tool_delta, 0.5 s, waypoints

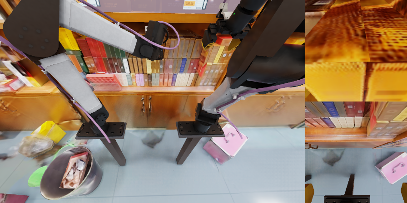R 271 115 451, 0 89 46, 100 -1 3, 93. L -5 182 600, -3 27 96, 100 2 3, 65. Camera 928, 1 69 73, 100 -1 0

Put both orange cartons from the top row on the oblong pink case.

R500500500 L501507509498499501501
